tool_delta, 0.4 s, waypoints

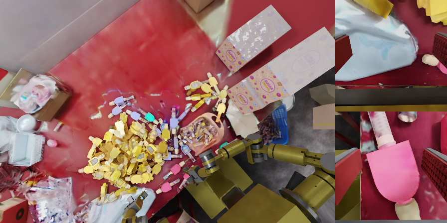R 131 1271 -309, -27 90 -33, -64 8 76, 65. L -180 1177 -407, 0 100 -1, 76 1 66, 83. Camera 1304, 0 100 10, 100 0 0

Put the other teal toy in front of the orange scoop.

R519516449500500500518 L500500500500500500500
